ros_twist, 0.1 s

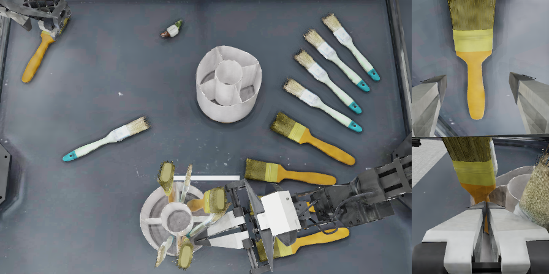R -119 2 112, -26 96 -13, 97 26 0, 0. L 304 332 56, -13 5 -99, -37 -93 0, 57. Camera -148 -4 822, 28 0 -96, -1 -100 0

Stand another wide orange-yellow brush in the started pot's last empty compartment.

right_twist: {linear: {x: 0.000, y: 0.000, z: 0.000}, angular: {x: 0.00, y: 0.00, z: 0.00}}
right_gripper: {position: 0.000}
left_twist: {linear: {x: 0.014, y: -0.004, z: -0.022}, angular: {x: 0.00, y: 0.00, z: 0.00}}
left_gripper: {position: 0.058}
